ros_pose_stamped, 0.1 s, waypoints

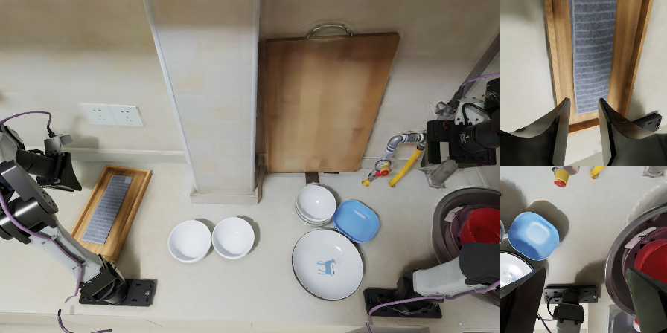R 276 -446 309, 46 -1 -89, -1 -100 1, 87. L 272 575 132, 30 -35 -89, -9 -94 34, 30. Camera -151 22 876, 57 2 -82, 4 -100 0
right_pose: {position: {x: 0.2761, y: -0.4459, z: 0.3095}, orientation: {x: 0.971, y: -0.004, z: 0.239, w: 0.006}}
right_gripper: {position: 0.0870}
left_pose: {position: {x: 0.2723, y: 0.5750, z: 0.1318}, orientation: {x: 0.971, y: -0.016, z: 0.156, w: 0.179}}
left_gripper: {position: 0.0301}

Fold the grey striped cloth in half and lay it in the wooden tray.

finished: true
